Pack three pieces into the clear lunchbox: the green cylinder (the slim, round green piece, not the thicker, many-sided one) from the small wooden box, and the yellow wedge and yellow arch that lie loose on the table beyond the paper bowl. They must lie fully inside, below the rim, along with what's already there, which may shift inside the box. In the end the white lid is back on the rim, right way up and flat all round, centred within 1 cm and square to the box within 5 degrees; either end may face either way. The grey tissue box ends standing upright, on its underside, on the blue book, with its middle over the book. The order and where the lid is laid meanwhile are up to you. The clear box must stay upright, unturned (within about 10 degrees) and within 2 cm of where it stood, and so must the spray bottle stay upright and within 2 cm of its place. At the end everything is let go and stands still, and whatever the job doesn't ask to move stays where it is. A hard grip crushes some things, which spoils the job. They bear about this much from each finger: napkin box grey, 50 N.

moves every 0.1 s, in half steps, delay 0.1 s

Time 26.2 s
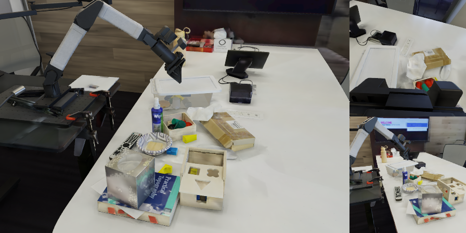C530 R507630560570571507511499401042

R521504559503496498500
R517506560
R513506553503496501500
R512502544
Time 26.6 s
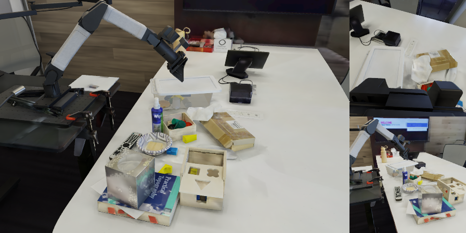C530 R509631568570571509514499401042

R511500538
R511500533504498500500
R508500533
R506502534
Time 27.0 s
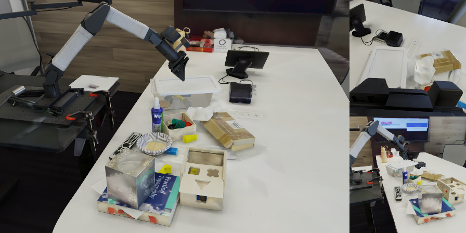C530 R510632571569572509515499401042

R505502536
R504500535
R505500527
R502498520
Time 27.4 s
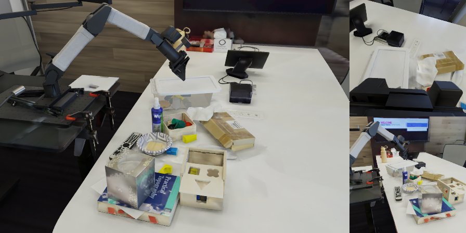C530 R511633574569572510516499401042

R504498514
R502498515
R502498515
R502498515
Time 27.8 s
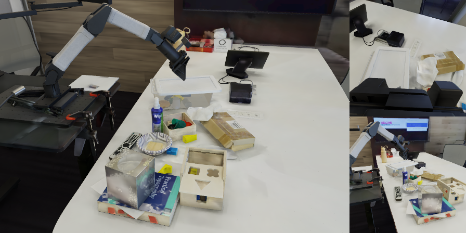C530 R511633575569572510515500401042

R500500512
R500502504
hold
hold
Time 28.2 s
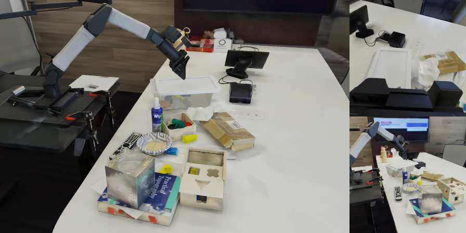C530 R511632576569571511515501401042

hold
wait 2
R503522498500500493500
R508544498502500485500
R499570494501500486500
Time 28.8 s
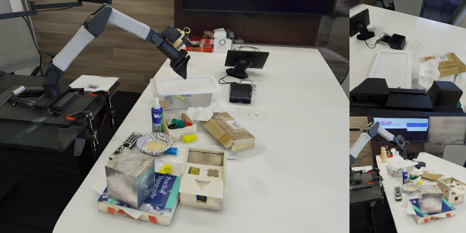C530 R516631578576564513515502401042

R480592486495502496500
R478576487
R479562489495500503500
R484544493
